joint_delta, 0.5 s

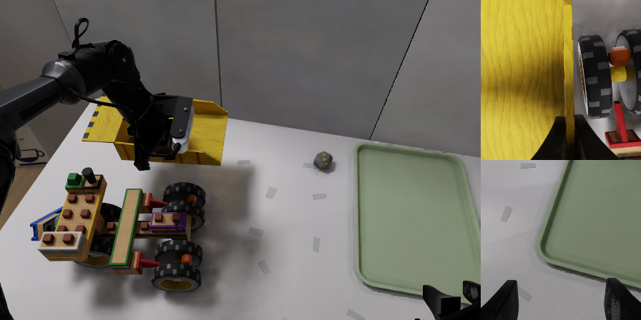R joints 22 36 -27 -7 40 7, 195 -241 215, 67 23 -70, 32 -95 0, 51. L joints -5 105 -83 -16 66 83, 377 221 162, 8 -25 -96, -99 -14 -4, 4. Camera -20 -9 693, 61 14 -78, 22 -97 0

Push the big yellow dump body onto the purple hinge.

L442338630521519401496
